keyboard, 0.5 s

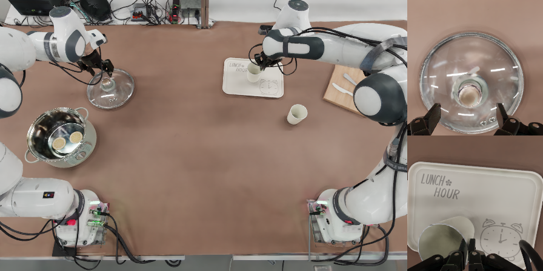R 273 948 702, -12 99 0, 99 12 6, 3. L -479 948 666, 0 100 -1, 100 0 -6, 74. Camera 1068, -1 93 36, 100 1 0

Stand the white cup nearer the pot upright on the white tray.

R> d10 f14 w9 x3 L> x1
